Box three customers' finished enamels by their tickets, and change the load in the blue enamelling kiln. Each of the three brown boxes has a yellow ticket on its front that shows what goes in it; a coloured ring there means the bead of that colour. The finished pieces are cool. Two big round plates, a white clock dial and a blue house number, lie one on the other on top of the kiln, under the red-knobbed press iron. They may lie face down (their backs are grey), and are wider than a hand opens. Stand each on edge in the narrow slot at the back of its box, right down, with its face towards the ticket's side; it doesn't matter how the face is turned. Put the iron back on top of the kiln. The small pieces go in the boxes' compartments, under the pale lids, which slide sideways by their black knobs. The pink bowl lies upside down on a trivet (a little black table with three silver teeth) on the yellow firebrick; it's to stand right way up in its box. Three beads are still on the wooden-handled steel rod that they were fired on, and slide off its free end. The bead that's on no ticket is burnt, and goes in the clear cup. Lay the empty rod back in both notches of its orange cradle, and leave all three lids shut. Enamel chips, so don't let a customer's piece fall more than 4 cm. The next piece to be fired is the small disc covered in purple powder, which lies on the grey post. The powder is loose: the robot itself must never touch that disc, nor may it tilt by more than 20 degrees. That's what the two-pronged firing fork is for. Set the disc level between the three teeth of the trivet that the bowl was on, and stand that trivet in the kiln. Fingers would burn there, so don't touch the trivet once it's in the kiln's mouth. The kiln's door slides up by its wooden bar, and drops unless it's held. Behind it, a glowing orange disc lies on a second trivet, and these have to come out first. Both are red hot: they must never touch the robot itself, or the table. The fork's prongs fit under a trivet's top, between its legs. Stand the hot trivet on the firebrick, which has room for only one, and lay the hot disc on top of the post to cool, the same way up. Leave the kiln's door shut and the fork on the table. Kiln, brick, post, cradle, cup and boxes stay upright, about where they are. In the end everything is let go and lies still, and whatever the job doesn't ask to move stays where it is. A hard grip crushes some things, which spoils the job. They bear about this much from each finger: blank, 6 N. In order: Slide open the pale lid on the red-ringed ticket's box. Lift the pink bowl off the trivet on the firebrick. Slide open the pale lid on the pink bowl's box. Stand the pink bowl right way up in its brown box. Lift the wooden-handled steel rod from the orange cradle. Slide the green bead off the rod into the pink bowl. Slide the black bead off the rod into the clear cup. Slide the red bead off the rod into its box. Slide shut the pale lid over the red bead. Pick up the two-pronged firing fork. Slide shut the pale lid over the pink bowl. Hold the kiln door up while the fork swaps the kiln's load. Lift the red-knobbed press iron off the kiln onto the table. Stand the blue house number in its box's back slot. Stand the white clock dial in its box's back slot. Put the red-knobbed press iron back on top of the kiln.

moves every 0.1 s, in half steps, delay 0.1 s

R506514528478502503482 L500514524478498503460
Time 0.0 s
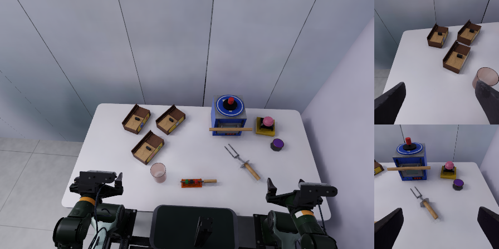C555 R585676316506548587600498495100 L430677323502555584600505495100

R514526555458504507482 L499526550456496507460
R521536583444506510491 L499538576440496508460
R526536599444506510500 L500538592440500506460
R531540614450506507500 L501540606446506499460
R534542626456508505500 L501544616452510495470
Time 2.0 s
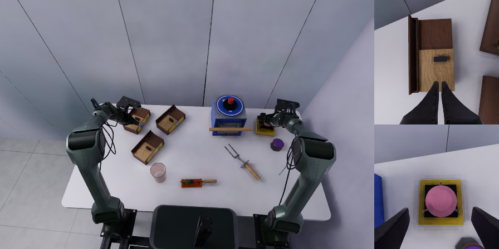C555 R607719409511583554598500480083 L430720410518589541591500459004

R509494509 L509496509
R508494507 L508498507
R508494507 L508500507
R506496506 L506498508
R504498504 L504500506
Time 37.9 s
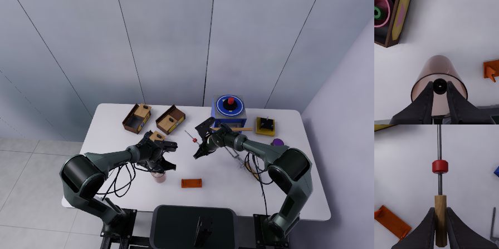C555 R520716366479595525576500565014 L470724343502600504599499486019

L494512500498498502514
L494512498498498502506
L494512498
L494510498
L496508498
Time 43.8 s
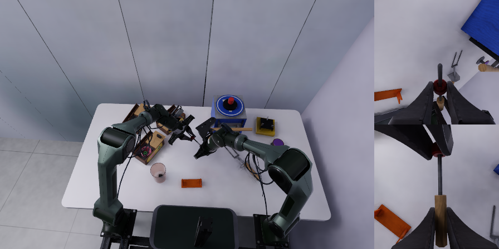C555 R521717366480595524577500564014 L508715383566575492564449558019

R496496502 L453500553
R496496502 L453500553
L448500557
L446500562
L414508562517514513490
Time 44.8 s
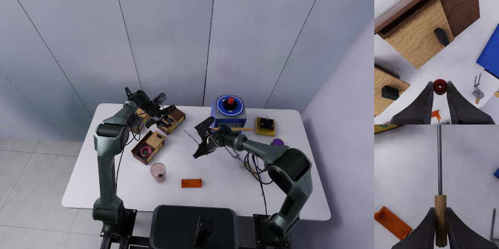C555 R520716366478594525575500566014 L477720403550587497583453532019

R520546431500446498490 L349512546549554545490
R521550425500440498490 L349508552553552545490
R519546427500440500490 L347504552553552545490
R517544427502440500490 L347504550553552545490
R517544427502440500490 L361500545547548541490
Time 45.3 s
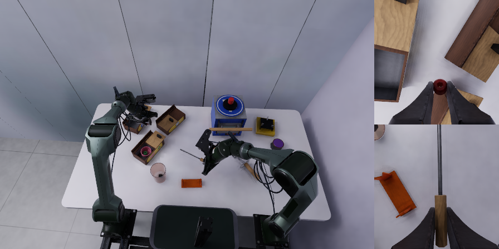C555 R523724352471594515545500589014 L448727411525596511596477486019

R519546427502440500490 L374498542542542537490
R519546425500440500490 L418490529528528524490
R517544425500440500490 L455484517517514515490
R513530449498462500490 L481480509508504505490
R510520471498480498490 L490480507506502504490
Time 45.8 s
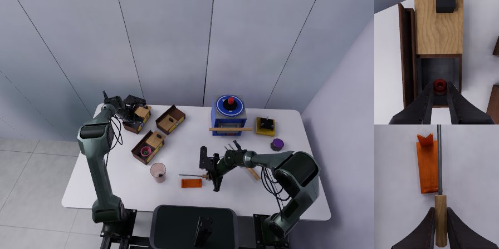C555 R525732338465594503503498600014 L431730416513596526593498462019

R507512486496496498490 L490480505
R507512490 L490480505
R507512488494500498490 L492484504
R507512488494500496490 L494490502
R507510490 L496496502
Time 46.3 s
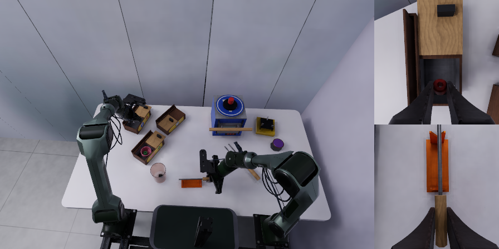C555 R525732336465594502498498600014 L430727416512595528592500461019

R506506494
R504504496
R504502498
hold
hold
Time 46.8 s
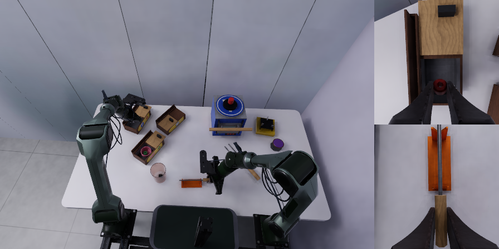C555 R526733336466594501498499600014 L430727416512595528592500461019

hold
hold
R500510500 L500516502
R500520500 L500534502
R500526502 L500550502
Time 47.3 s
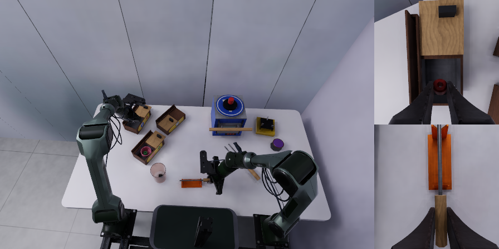C555 R526734335466594500498500600014 L430727417512595529592501461019

R500526504 L502568496
R498520506 L503566492496498496490
R498516506 L505556492496496496490
R498510504 L506538494496496496490
R498506502 L506524496
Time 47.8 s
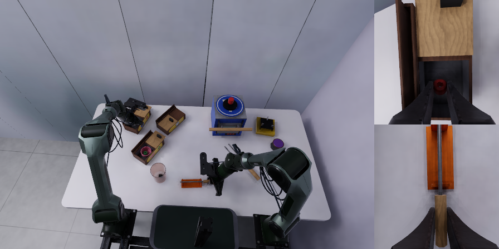C555 R526739335466594500499500600014 L429735417511595530592502460019

L506518494496498496514
L506516494496498496506
L506516496
L506516494
L504514496
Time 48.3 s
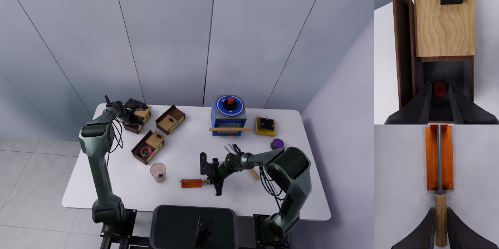C555 R526739336466594500499500600014 L429737417511595529592501461025

L502508498
L502504498
R502502498500502500530
R502500498500502500530
R500500500500502500522
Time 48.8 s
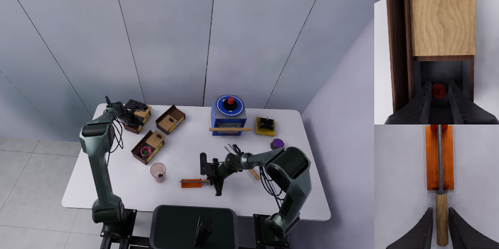C555 R527739335466594500499500600029 L430738417512595528592500461025

R498496504
R496496504
R496496504
R496496504
R498496504 L502472498
R498496504 L502444498
R508468503 L513418515508502497482
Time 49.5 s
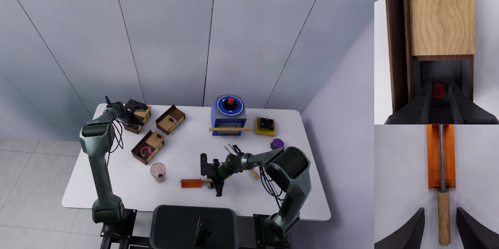C555 R527740335466594500499500600042 L430738416512595527592499461025

R520440503 L520394537518502495482
R562430500500518500500 L537398574533502490492
R600436494498536496500 L558408599543502483500
R635456487494556494500 L562424598543504483500
R649474487492568493500 L558436591541504485500
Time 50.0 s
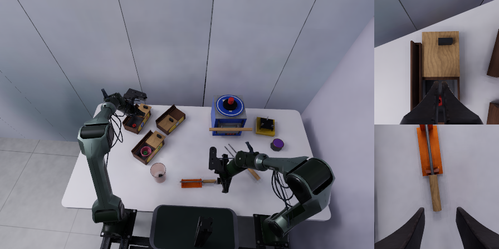C555 R537728337466594507514498599042 L435722427519589542592499461004

R650492497492572493500 L538464558525502490500
R645504505494574494500 L520482531514502495500
R637518519496574494500 L509492515506500500500
R634526528496574494500 L507492510
R618528533498566494500 L505492510
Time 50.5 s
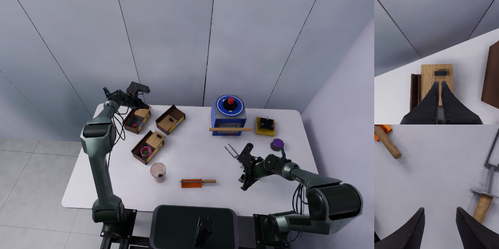C555 R566727339476595518562501579042 L440717435524582552592499460004

R606532533498560494500 L505490510
R567524520496538496500 L504492508
R533514510498520498500 L502496504
R510504503500506500500
R504502502
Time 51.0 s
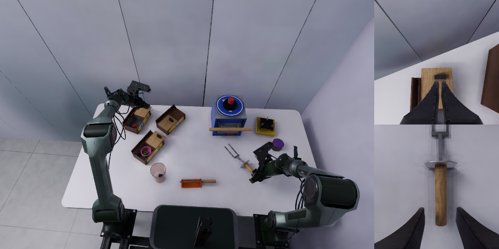C555 R581731344485596523583500556042 L441716436524581554592499460004

R504502500
R504502500
hold
hold
hold
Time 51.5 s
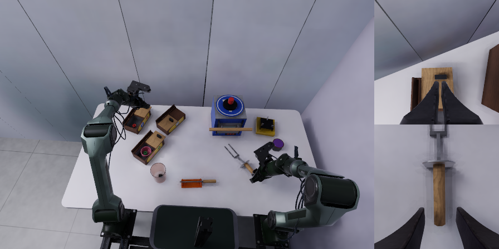C555 R582731344485596523583500555042 L441716436523581554592500460004

hold
R496518504 L514508531
R493534510 L528516562
R491542513 L539538574
R489542509 L540558568498502498500
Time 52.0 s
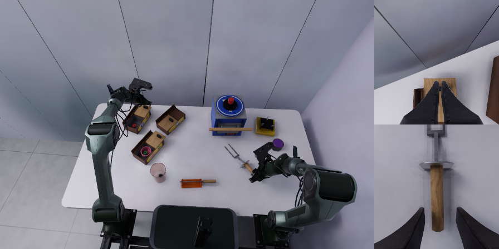C555 R582734345485596524584499555042 L443717444523580555592501461004

R490530503 L522566537
R490520499 L503566508
R492512497 L489540485
R494506492 L485516477
R494504492 L475504455500498498500
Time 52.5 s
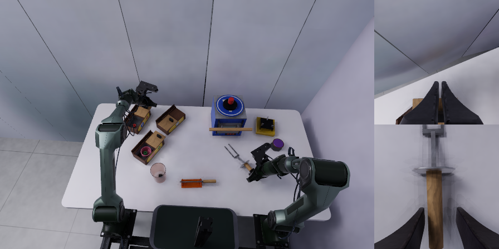C555 R581739347486596524584499554042 L447730448523581553591500459004

R494502492 L466490442
R493502490498498500460 L457488429
R493502490498498500460 L455490423
R496502492498498500474 L457492425
R498502496498500500484 L461494428502498500500
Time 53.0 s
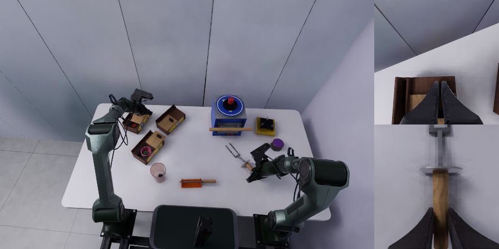C555 R581739347486596524584499555018 L442730435524581553591499460004

R503482492500506500484 L468494442
R511462489502514500484 L473494454
R523456483506528502490 L482492473
R531460476510540503490 L489494485
R536468472512548503490 L493496490
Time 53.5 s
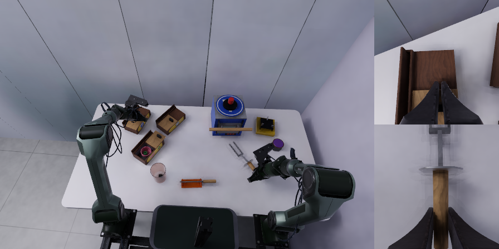C555 R582735344488596527588498547018 L437729426524581554591501459004

R538470472512550503490 L494498492
R545468477514554501490 L503472488496500498500
R547466479516554501490 L511446485496502500500
R547466481516552499490 L539444449488506503500
R545468481516550499490 L563452416482514507500
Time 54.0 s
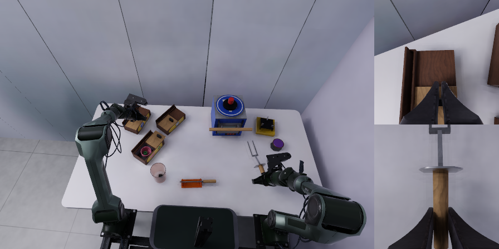C555 R589729337497593536599498514018 L437725424523581554592501460004

R545468481516550499490 L587470386479518509500
R543470479516550501490 L592484372475520512500
R543470475514550501490 L590490370473520512500
R542470473512550501490 L586490370473518514500
R531478482508536501490 L571490385477516511500
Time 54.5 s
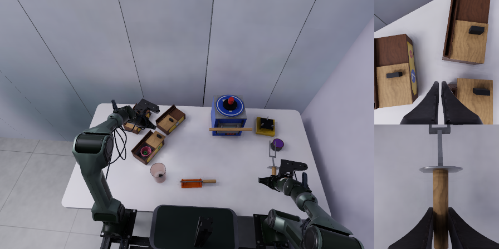C555 R597724332510590543598498480018 L454719403522589539586500449004

R520486493506520500490 L558492400481512509500
R510490499504506498490 L532496438488508507500
R508492503 L514498467492504504500
R508492505 L501500486
R506492504 L499500490
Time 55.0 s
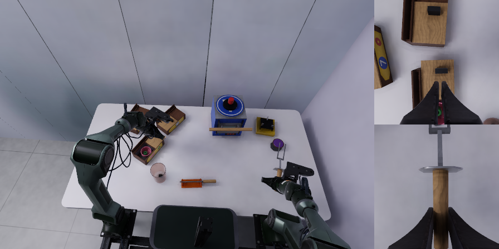C555 R599723330515589543595500468018 L463717389520594529583500444004

R506492506 L499498492
R504494506 L499498492
R502496504 L502498494
R502496504 L502500496
R502496504
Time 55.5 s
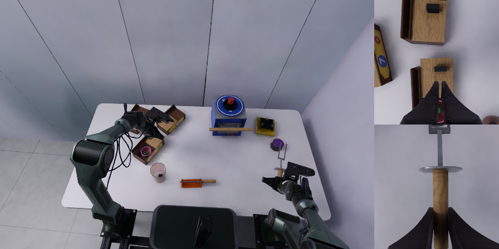C555 R600722330516589543595499468018 L463717388519594528582500443004

R500496504
hold
hold
hold
hold
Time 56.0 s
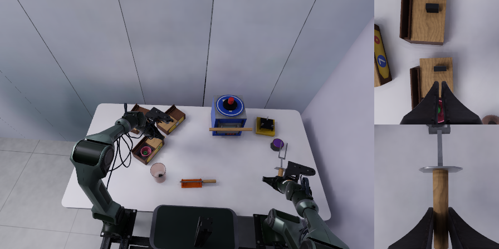C555 R600722330516588544595499468018 L463717388519594528582500443004

hold
R496524498490500505490 L518508527
R494546494482498507490 L537514554
R494562494477498509490 L549536573
R494568496475498510490 L551556577
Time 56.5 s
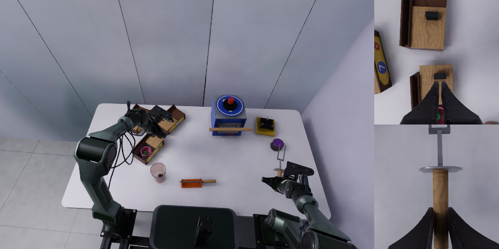C555 R600726330514591539595499468018 L466718393520594528582500443004

R496554502480498507490 L527566548
R501538510486498505490 L508564524502498500500
R505518518 L492540503
R505508522 L485524489
R508502524 L472514468
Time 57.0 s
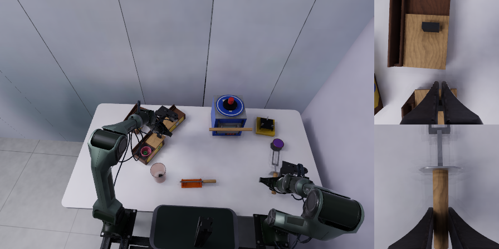C555 R599734330509596527595499470018 L470728398519594527582500443004

R510502525 L461506454
R510504525 L453498447
R510506525 L448500441
R508506526500502500490 L448500443
R510504527 L452502445
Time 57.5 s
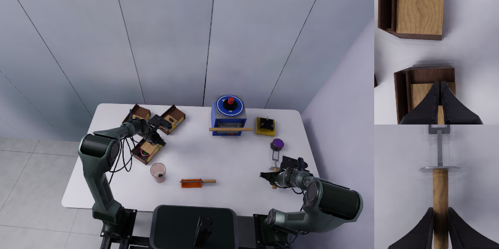C555 R601734336509596527595499470018 L462730386519595527582500443004

R510504527 L461500458
R510504529 L470500470
R507504518 L481500487
R503506508 L488500499
R500506498 L492502501
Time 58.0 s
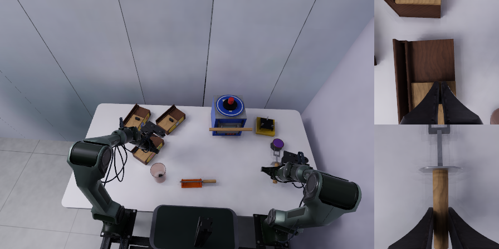C555 R603734342510595528595499469018 L457729378520594528582500442004

R500506496 L494502502
R500506496 L496482504
R500506496 L500462506
R500504498 L502432506
R500504498 L503408510
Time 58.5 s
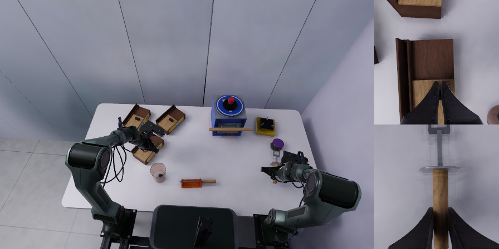C555 R603734341510596527595499469018 L457726378520594528582499443003

L501410508500500500536
L502420506500500500536
L502450502500500500523
L502474502
L502490504
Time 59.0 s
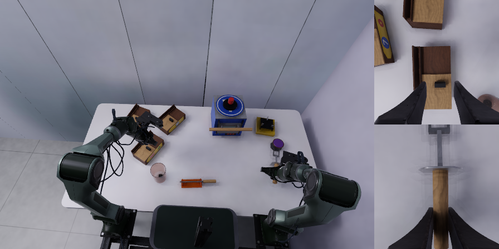C555 R603735342510596527595499469018 L456712378520594528583499444039

L502492506
L503492508
L502494506
L502496504
hold
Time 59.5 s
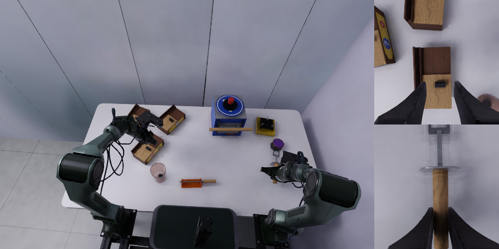C555 R603735342510596527595499469018 L457711379520594528583499444039

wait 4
R505500512
R509498521
R514498531498500500490
R516494537
R514488527
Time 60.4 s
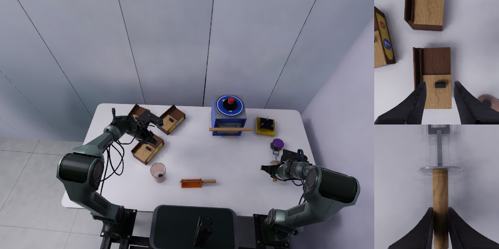C555 R604735345509596527595499470018 L457711379520594528583500444039

R509482515
R506482506
R504480502
R504476504
R502472504
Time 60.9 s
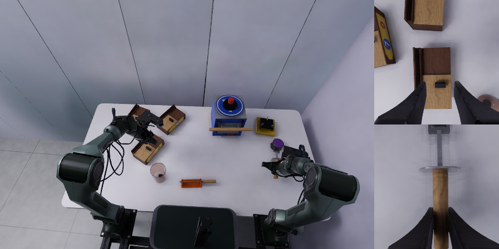C555 R605733347509596525595499470018 L457711379520594528583500444039

R502454506
R501438508
R488428535502494500490
R478428558500490500490
R467438582502486500490
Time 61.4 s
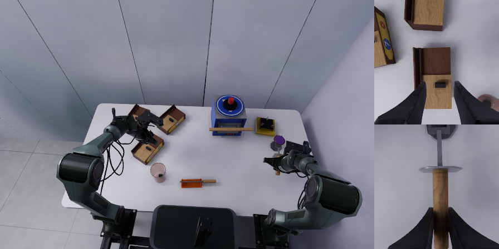C555 R604724350508596526596500471018 L457711379520594528583500444039

R464446594502484500490
R475482588500488498490
R489508579498492498490
R499514546
R502504524
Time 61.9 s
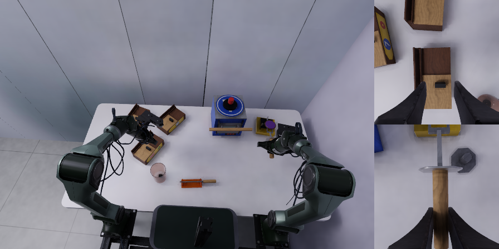C555 R599720366505596526598500479018 L457711379520594528583500444039

R503494514
R503490512
R501490510
R501490510
R501492508
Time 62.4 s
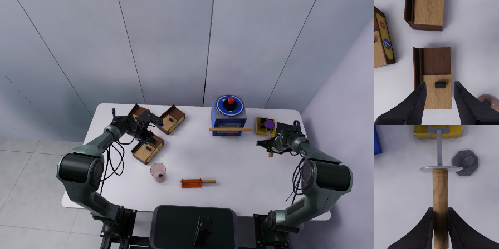C555 R599720368506596526598500480018 L457711379520594528583500444039

R502496504
hold
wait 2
R505504514 L528500506512518507500
R510508527 L559500510527536514500
R510516527 L587500517541550517500
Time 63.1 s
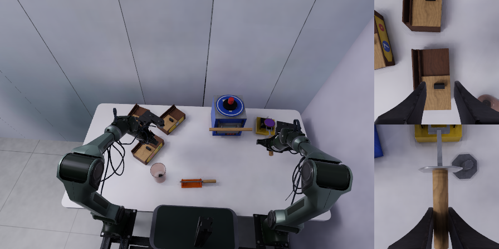C555 R599720370506596527598499480018 L459710379520593530580503440039

R507524522 L597502518547556519500
R505526512 L605502517551558515500
R504526506 L611502519551560511500
R504520504 L617506519548562505500
R504518502 L623508518548562501500
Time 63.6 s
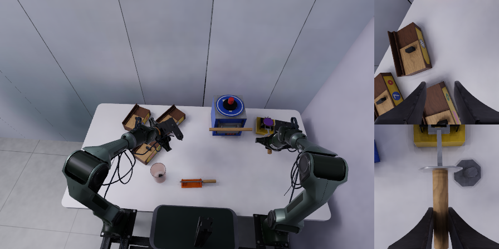C555 R600724374506596527598500480018 L480709383527582551548534419039

R504520496 L631506516548564495500
R504522494 L635506516548564491500
R504518494 L641504513545566485500
R504512494 L645500515541568477500
R504508494 L633492516536562474500
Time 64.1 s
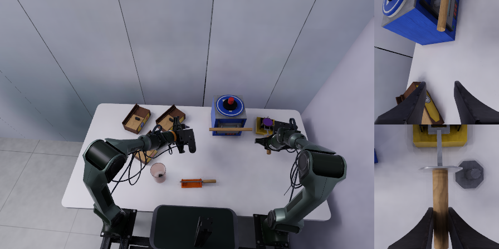C555 R600726374506596527598500480018 L506711388554563556513560421039

R504508494 L619490513530554472500
R499508478 L571494508519534481500
R494508462 L532496504507516490500
R491506450 L506500504502504494500
R491500448 L498500506
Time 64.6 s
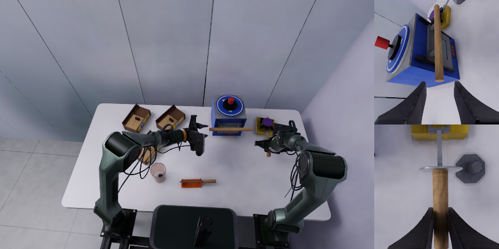C555 R599728370506596526598499480018 L525711389576547546499571430039

R488498443 L498502506
R486496433 L498502504
R485496429 L498502504
R483498427
R487498453
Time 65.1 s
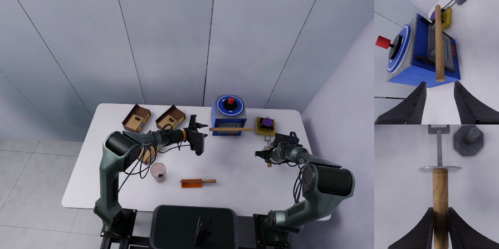C555 R597727357506596526598499479018 L525711390576546546500571430039

R492498476
R498506498
R498514506
R498524506
R498530502
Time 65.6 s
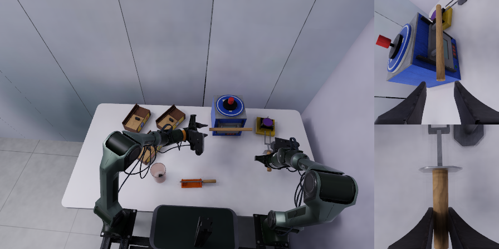C555 R596728354507596528598499479018 L524711390577545546500571429039

R498522498
R498514496
R498508496
R498506496
R498506494
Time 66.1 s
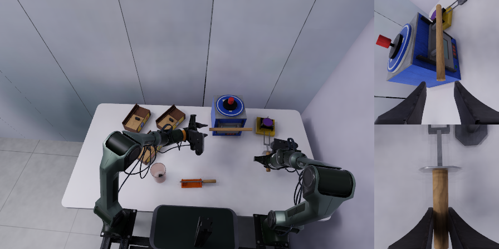C555 R596731354507596528598499480018 L524711390576545546500571429039

R498506494
R498504496
hold
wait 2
R505500516 L516508507
R508500534 L535516514
